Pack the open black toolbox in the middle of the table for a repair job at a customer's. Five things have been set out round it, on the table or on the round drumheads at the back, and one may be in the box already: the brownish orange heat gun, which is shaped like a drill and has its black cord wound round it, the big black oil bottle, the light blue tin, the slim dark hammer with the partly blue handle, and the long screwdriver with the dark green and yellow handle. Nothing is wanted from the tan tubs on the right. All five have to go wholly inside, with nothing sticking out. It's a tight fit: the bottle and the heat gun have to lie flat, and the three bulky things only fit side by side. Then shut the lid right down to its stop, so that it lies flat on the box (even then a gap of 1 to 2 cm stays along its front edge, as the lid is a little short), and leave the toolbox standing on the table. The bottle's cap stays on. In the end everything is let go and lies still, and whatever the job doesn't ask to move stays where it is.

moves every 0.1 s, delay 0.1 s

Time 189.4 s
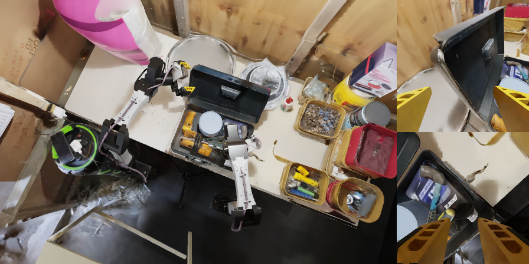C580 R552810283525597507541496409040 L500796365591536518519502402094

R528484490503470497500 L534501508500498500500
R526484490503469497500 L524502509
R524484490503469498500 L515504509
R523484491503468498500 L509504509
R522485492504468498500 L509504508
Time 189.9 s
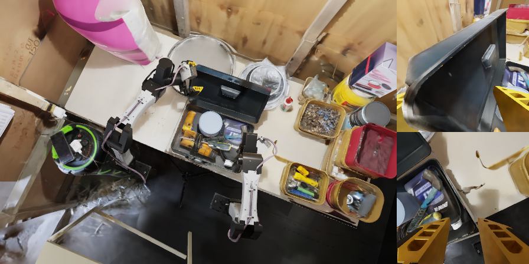C580 R564806280523596518568498427040 L508796365591536519520502402094

R521485492504467498500 L509503508
R520484492504467497500 L509503507
R519484494505468497500 L507504505
R517483496506470497500 L504503502
R512483498506474497500 L502500501
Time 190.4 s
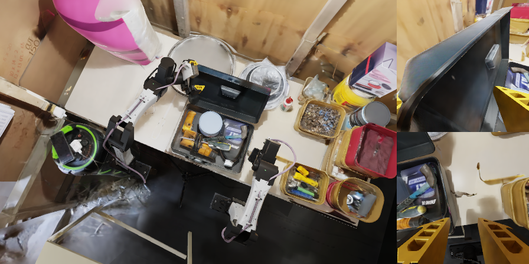C580 R575803277516595526588498452040 L510797367591536520521502402094

R509481499507477497500
R508480500507480497500
R508479501507484497500
R506480501506486498500
R506482501505487498500
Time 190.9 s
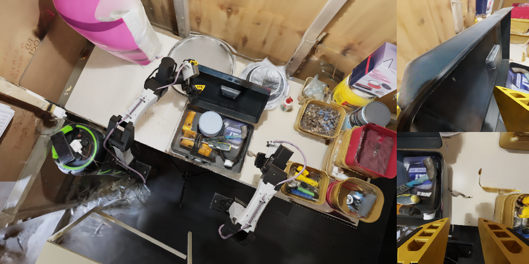C580 R579802275510595530596499473040 L510797367591536520521502402094

R507484500505488498500
R507484498504488499500
R504485499504491499500
R502485502505493498500
R501485503505496498500
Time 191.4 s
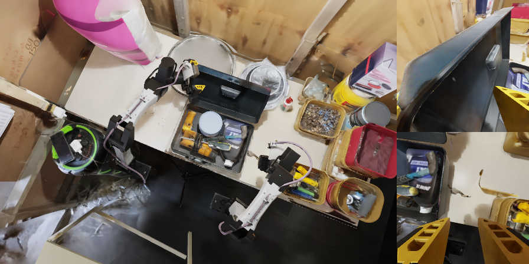C580 R581801274506595531599499484040 L510797367591536520521502402094

R501485502505498498500
R502485502505499499500
R502486502505499499500
R501489502504499499500
R499493501
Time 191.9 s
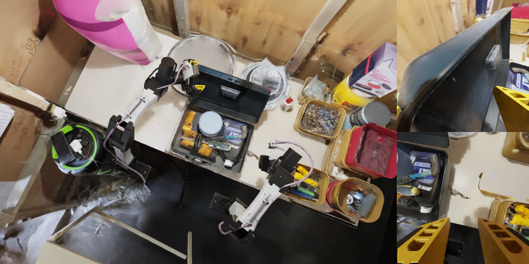C580 R582799274505594533599499487040 L510797367591536520521502402094

R499495500
R500497500
hold
hold
hold
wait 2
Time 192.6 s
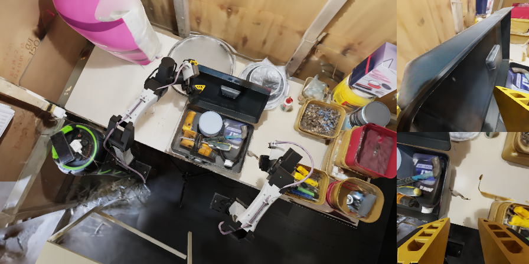C580 R582798275505594535599499487040 L510797367591536520521502402094

hold
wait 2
L496496490500500500495
L492492480500500500495
L488488470
L484480463
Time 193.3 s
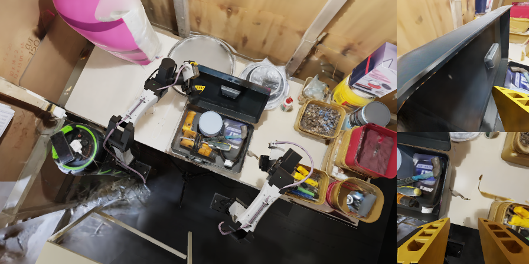C580 R582798275505593535599499487040 L510798365591537519520501402090

L481474459502499499493
L479475455501499499493
L484481463
L484487463
L482494460
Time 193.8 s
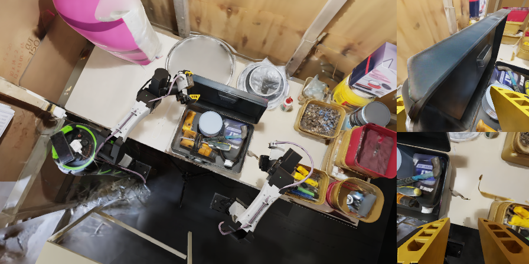C580 R582798275505593535599499487040 L504791352591536521521503402083

L484497464
L483499462
L481504461
L483506466
L482509466
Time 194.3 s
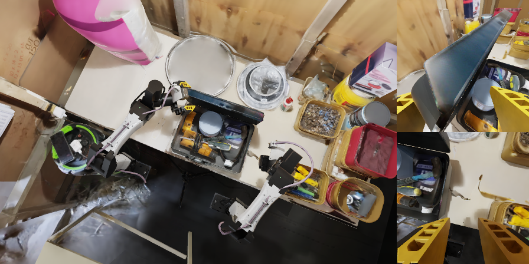C580 R582798275506593535599499487040 L499789339591535520520503402083

L479515465
L481515471
L480520480499499501511
L476529487499499502511
L479528490499499502506
